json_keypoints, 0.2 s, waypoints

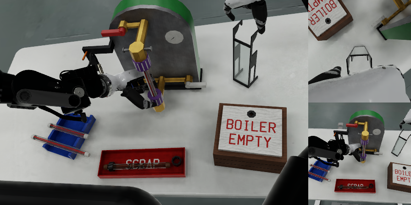R 546 -246 213, -10 8 -99, 65 76 -1, 66, tips -43 110 191, -40 190 203, -49 122 152, -69 128 142, -89 134 133. L 439 -14 79, -4 -69 -72, 100 -1 -5, 36, tips 37 93 198, 40 163 210, 44 111 154, 66 116 149, 87 119 142. Camera 6 -209 714, 53 25 -81, 13 -97 -22
{"right": {"points": [558.0, -255.3, 331.6, 518.0, -278.6, 212.9, 573.5, -213.0, 212.4], "thumb": [-42.6, 109.7, 191.3], "index": [-40.1, 190.3, 202.8], "middle": [-49.3, 121.9, 151.5], "ring": [-68.9, 127.9, 141.6], "little": [-88.6, 134.4, 132.5]}, "left": {"points": [444.4, 69.6, 165.0, 467.2, -14.0, 77.5, 411.5, -13.4, 80.2], "thumb": [37.3, 92.8, 198.2], "index": [40.4, 163.3, 210.3], "middle": [43.6, 111.2, 154.5], "ring": [65.5, 115.5, 148.5], "little": [86.9, 118.6, 142.1]}}

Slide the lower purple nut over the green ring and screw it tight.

{"right": {"points": [559.1, -253.3, 329.6, 517.5, -279.7, 211.1, 575.6, -209.8, 210.1], "thumb": [-42.6, 109.9, 191.3], "index": [-40.2, 190.1, 202.8], "middle": [-49.2, 121.9, 151.4]}, "left": {"points": [451.2, 68.7, 165.2, 459.8, -15.7, 77.9, 418.9, -11.8, 79.8], "index": [40.4, 163.2, 210.3]}}
